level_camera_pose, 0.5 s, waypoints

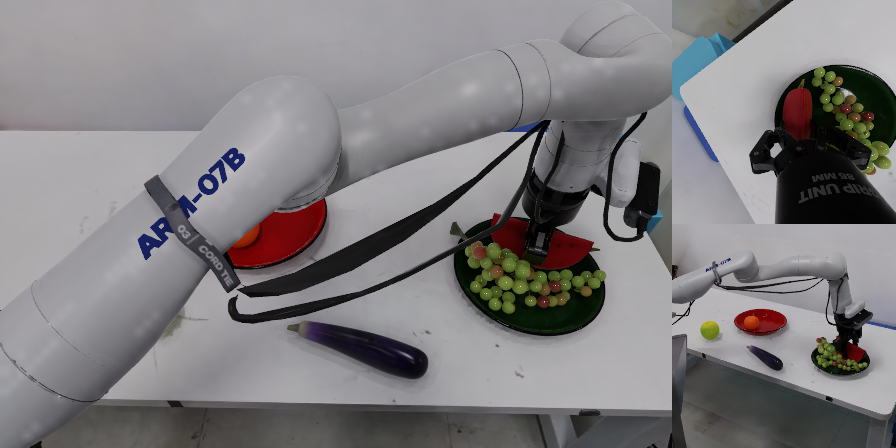R 314 574 466, 16 96 21, -37 26 -89, 55. Camera 611, -1 75 66, 100 2 0
R578644367516596521463526411055

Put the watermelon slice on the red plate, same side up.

R578644367516596521463526411047
